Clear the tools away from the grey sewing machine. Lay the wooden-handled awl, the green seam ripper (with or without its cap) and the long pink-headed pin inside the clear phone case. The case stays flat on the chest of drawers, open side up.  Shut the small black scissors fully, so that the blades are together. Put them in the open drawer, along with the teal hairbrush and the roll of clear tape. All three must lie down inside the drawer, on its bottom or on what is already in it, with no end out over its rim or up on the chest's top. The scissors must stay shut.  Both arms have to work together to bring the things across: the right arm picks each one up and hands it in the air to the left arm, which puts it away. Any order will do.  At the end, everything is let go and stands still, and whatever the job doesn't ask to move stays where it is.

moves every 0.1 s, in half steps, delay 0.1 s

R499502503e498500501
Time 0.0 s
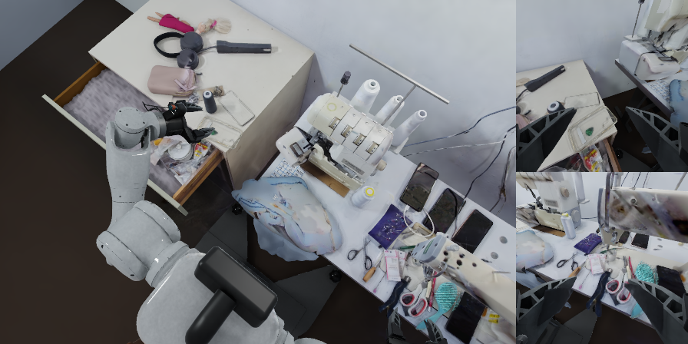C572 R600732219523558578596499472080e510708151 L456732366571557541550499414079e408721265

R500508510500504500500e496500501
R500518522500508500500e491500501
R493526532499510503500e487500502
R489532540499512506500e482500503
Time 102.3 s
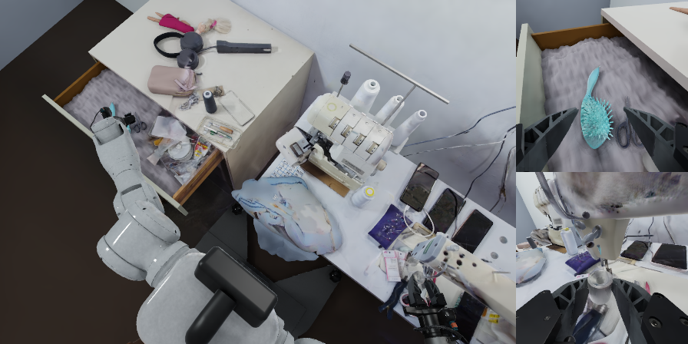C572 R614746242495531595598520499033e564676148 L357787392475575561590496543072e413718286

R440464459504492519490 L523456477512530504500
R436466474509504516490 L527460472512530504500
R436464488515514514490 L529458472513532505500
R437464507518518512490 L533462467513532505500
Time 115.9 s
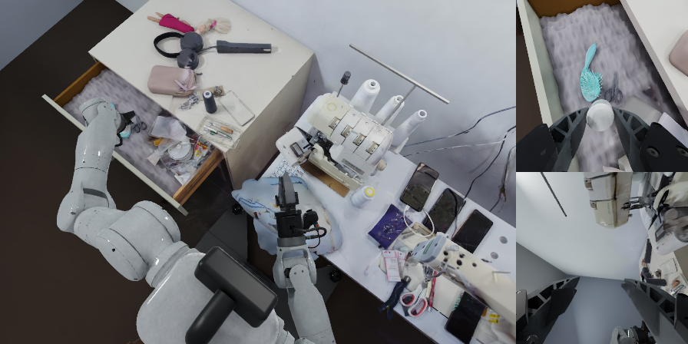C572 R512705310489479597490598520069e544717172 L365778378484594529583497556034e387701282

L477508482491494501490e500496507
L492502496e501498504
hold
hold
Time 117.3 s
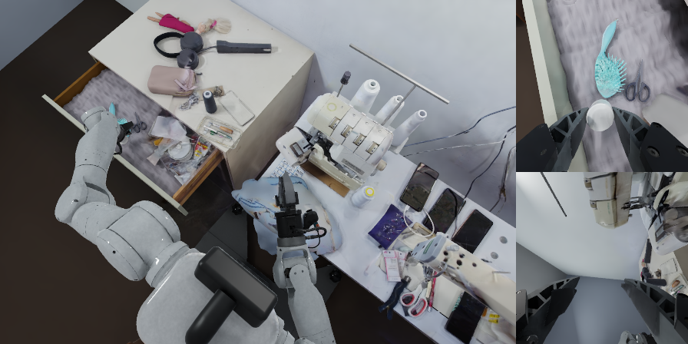C572 R512705310489479597490598520069e544717172 L361791374483595525582499558034e388699286

L498516497
L498514497
L499512498e496492508
L499512498e496490508
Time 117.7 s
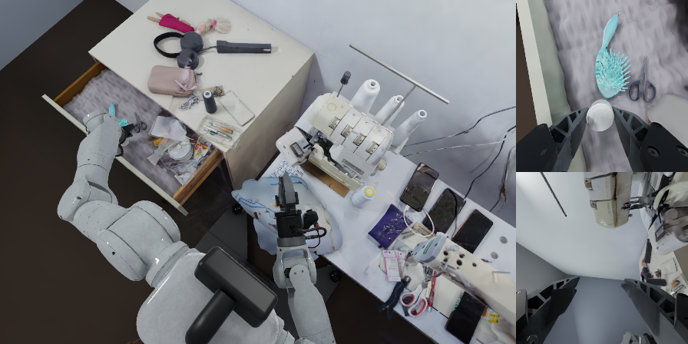C572 R512705310489479597490598520069e544717172 L361795374483595526581499558034e388700287

L495510496
L497512495
L499508498
L499504498
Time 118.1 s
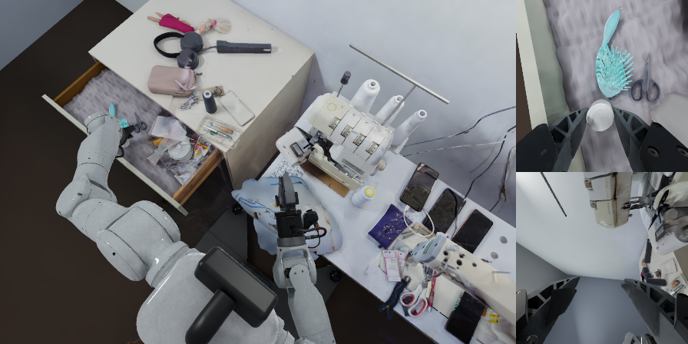C572 R512705310489479597490598520069e544717172 L360796373483595525581499558034e388699288

L497502499
hold
hold
hold
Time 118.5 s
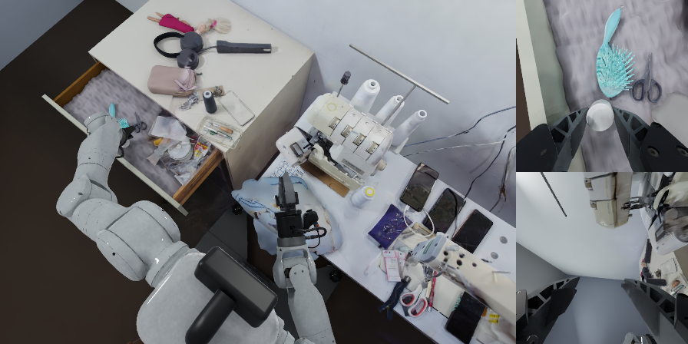C572 R512705310489479597490598520069e544717172 L360797373483595525581499558034e388699288

L500500500501500502514
L500500500501500502512
L502502499498500501510
hold
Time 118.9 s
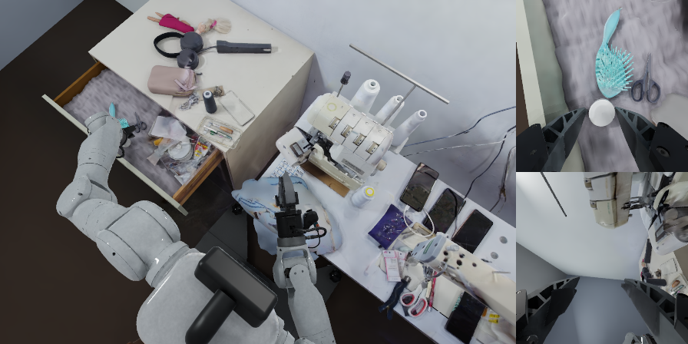C572 R512705310489479597490598520069e544717172 L360797373482595525581500558045e388699288

hold
hold
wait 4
L500488500
L500476500
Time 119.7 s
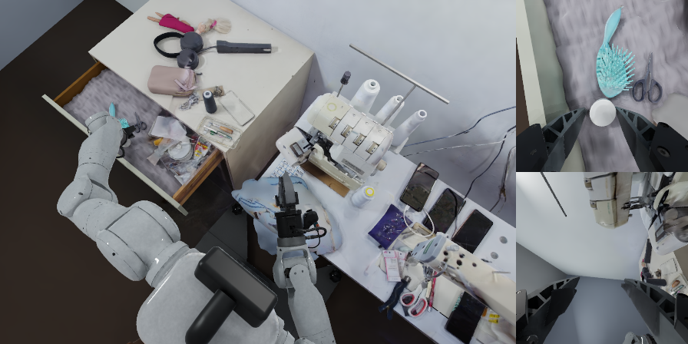C572 R512705310489479597490598520069e544717172 L360797373482595525581500558045e388699288

L502448503
L502426506
L522404504
L543396495e466472458
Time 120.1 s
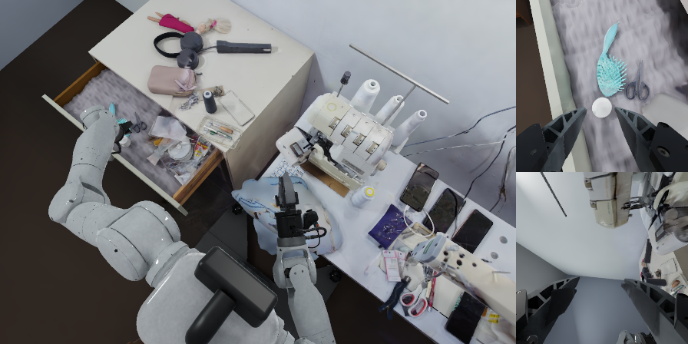C572 R512705310489479597490598520069e544717172 L361786373481595524581501559045e385696284

L555392491e467470460
L551392489
L529434497
L511476502
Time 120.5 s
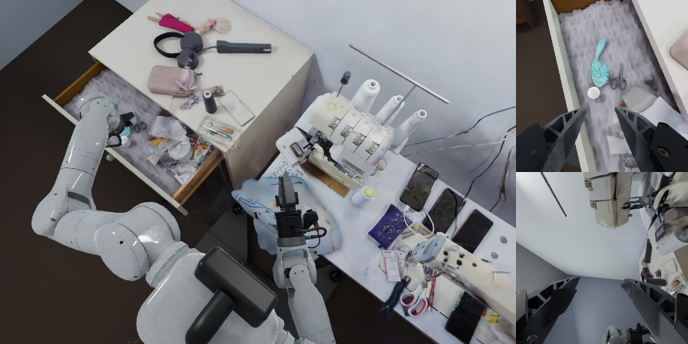C572 R512705310489479597490598520069e544717172 L371764372482595525582500558045e380692278

L501500497
hold
hold
hold
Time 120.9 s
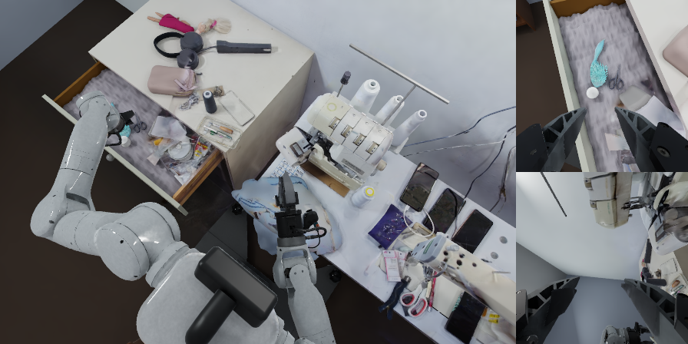C572 R512705310489479597490598520069e544717172 L371764371482595525581500558045e379692277

hold
hold
hold
hold
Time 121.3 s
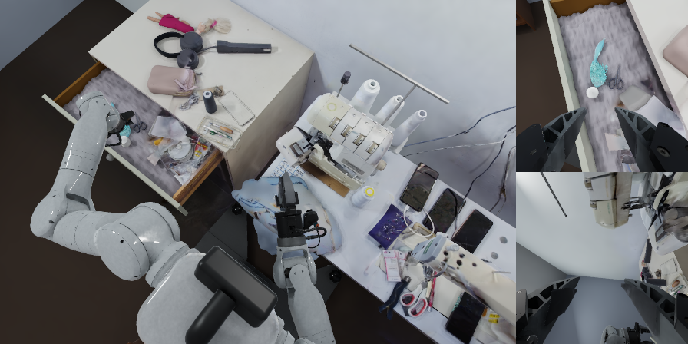C572 R512705310489479597490598520069e544717172 L371764371482595525581500558045e379692277

hold
hold
hold
hold
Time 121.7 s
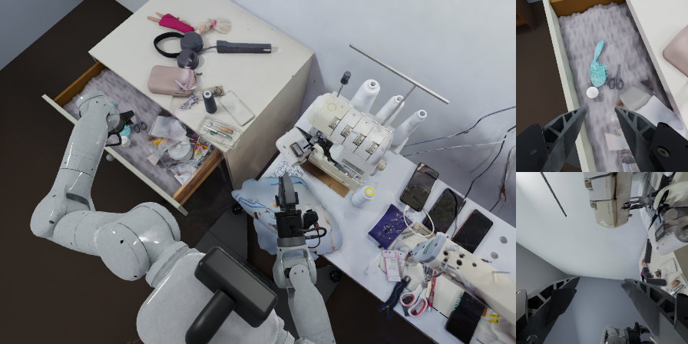C572 R512705310489479597490598520069e544717172 L371764371482595525581500558045e379692277

hold
hold
hold
hold
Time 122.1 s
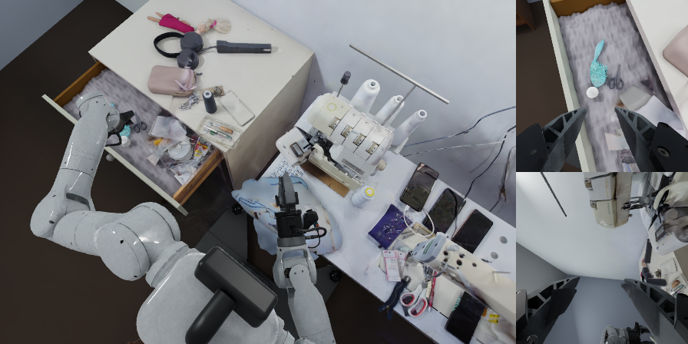C572 R512705310489479597490598520069e544717172 L371764371482595525581500558045e379692277

done
